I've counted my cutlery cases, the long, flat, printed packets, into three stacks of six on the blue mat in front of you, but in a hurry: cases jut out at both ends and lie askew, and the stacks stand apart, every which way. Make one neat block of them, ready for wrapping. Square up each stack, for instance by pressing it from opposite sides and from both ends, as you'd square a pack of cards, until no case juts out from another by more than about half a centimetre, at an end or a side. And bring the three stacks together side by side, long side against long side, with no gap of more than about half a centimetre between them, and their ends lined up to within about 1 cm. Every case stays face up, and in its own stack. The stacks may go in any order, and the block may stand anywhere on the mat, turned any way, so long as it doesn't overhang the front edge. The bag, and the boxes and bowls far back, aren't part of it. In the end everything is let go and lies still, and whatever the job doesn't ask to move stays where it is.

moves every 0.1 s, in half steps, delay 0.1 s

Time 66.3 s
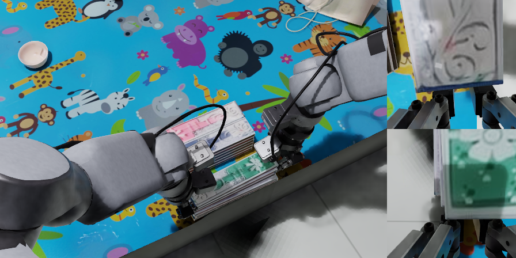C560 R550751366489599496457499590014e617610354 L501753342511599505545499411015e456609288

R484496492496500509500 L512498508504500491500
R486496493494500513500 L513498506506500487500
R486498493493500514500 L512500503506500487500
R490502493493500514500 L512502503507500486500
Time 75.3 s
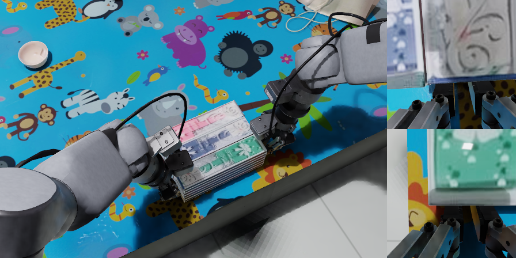C560 R543753376473595487457500590015e615617352 L496754354528595513545499411014e455617283

R488496497 L512496503
R488496497 L512496503
R497496501 L503498499
R505496504 L495498496
R519480511 L481482489
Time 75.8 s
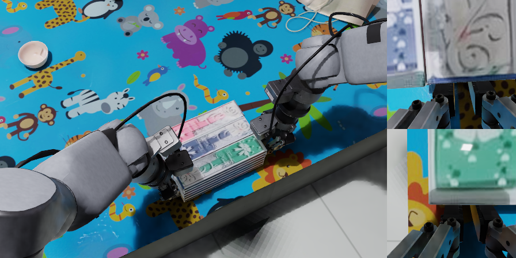C560 R543752376472595487457500590015e616616352 L496754354528595513545499411014e454616282

R533468518 L471468481
R533434518 L468432484
R525410508 L478408487
R520396505501500498540 L487392489502502501540
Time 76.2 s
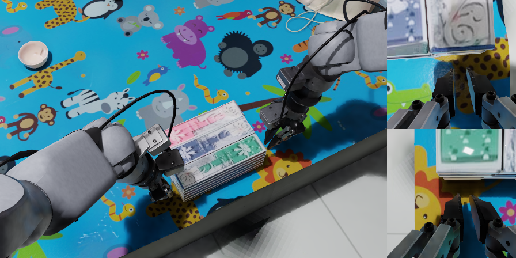C560 R547745379471595486457500590015e621612353 L492748352529595513545499411014e449612279

R523396502501500498540 L486392487500502500540e450440456
R539402508501500498540e572452489 L475398479500500500540e451446445
R552408512501500498527e574460481 L465402476503498499526
R546426516502502501515 L462420473500500500515
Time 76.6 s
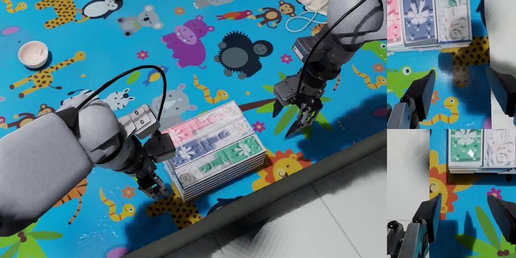C560 R553723380472595486456500590059e634599353 L487725348528595513545499411060e439598270

R538440514502500501507 L468438475500502500506
R524470505 L481470484
R513492506 L489492490
R506502501 L498502495
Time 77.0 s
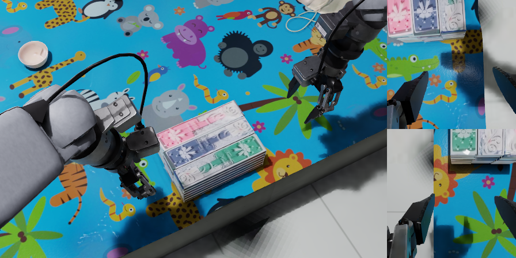C560 R558713382471595487457499590069e643594350 L482715345529595514545500411070e434591263

R506502501 L497500496
R506502501
R506504501
R506502501
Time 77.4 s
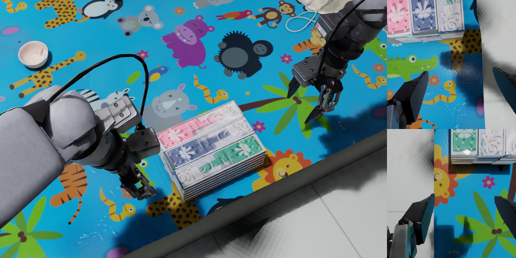C560 R558713382471595487457499590069e643594350 L482715345529595514544499410070e434590263

R504502500
R504502500
hold
hold
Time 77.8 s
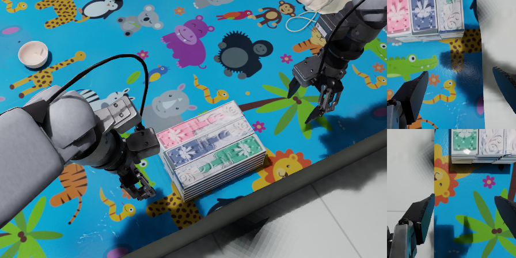C560 R558713382471595487456499590069e643594350 L482715344529595514544499410070e434590263

hold
hold
hold
hold
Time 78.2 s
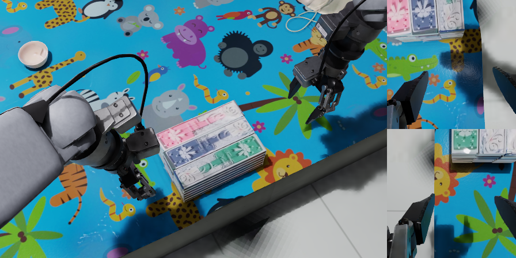C560 R559713382471595487457499590069e643594350 L482715344529595514544499410070e434590263

hold
hold
hold
hold
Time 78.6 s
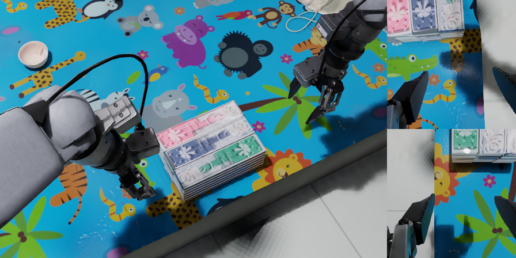C560 R559713382471595487457499590069e643594350 L482715344529595514544499410070e434590263

done
